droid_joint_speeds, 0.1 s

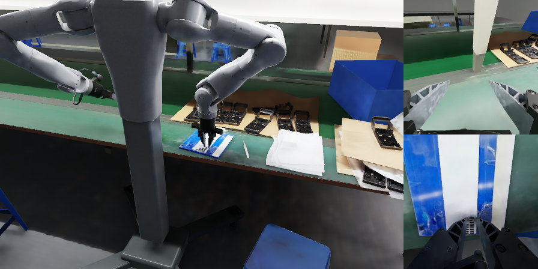R joints -37 -25 -32 -119 122 -2 -49, 138 -223 23, 0 0 -100, -17 -99 0, 17. L joints 165 -36 -106 -120 -43 -7 4, 248 304 146, 78 -21 -59, -26 -97 0, 83. Camera -923 -519 723, 83 25 -50, 29 -96 0

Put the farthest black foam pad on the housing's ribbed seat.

[0.00, 0.01, 0.00, 0.00, 0.01, 0.00, -0.01, 0.86, 0.00, 0.00, 0.00, 0.00, 0.00, 0.00, 0.00, 0.00]
